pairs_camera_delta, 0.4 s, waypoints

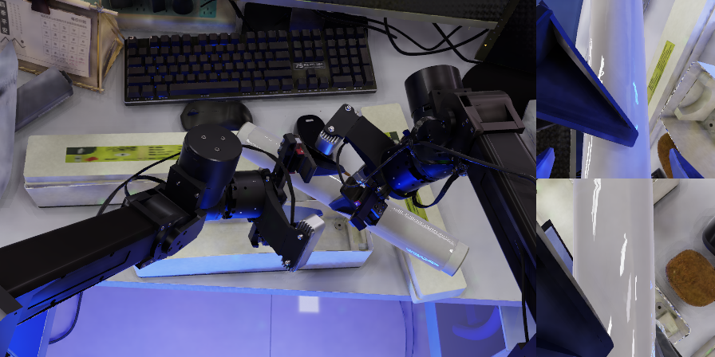R 103 20 800, -56 31 77, 51 -61 61, 44. L 71 16 792, 89 -2 45, -29 74 61, 76. Camera 848, 8 -49 -87

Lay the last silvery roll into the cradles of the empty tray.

R: position x=-2 y=-1 z=-2 rotation rx=+0.1 ry=-0.6 rz=+0.3 grip=-44 | L: position x=+6 y=-1 z=+6 rotation rx=-0.5 ry=-0.7 rz=+0.6 grip=-1
